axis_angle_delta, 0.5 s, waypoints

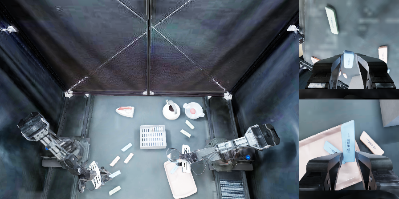R -51 -177 71, -2 43 -90, 99 -8 -6, 21. L -143 217 80, -6 -56 -82, 81 46 -37, 20. Camera -211 -2 1252, 44 0 -90, 1 -100 1

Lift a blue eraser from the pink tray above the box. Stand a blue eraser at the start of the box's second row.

right position: 8.9 1.9 3.6; rotation: 0.97 -0.22 0.11 31.8; gripper: 0.0
left position: 2.8 -6.0 3.8; rotation: -0.09 0.67 0.74 34.0; gripper: 0.0
